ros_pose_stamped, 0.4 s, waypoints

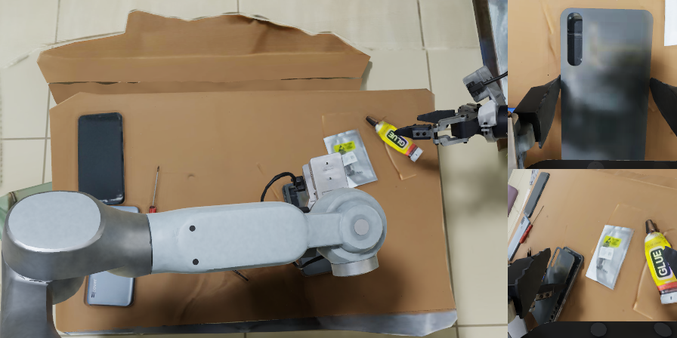R 529 -287 104, 29 79 -54, 44 -61 -66, 92. L 427 -125 25, 31 2 -95, 6 -100 0, 73. Camera 118 16 1211, 32 -4 -95, -14 -99 0
right_pose: {position: {x: 0.5290, y: -0.2867, z: 0.1041}, orientation: {x: -0.865, y: -0.140, z: -0.233, w: 0.421}}
right_gripper: {position: 0.0918}
left_pose: {position: {x: 0.4271, y: -0.1247, z: 0.0245}, orientation: {x: -0.987, y: -0.030, z: -0.157, w: 0.006}}
left_gripper: {position: 0.0728}

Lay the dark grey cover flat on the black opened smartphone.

right_pose: {position: {x: 0.5296, y: -0.2869, z: 0.1041}, orientation: {x: -0.867, y: -0.137, z: -0.233, w: 0.419}}
right_gripper: {position: 0.0921}
left_pose: {position: {x: 0.4264, y: -0.1246, z: 0.0155}, orientation: {x: -0.987, y: -0.029, z: -0.156, w: 0.006}}
left_gripper: {position: 0.0664}
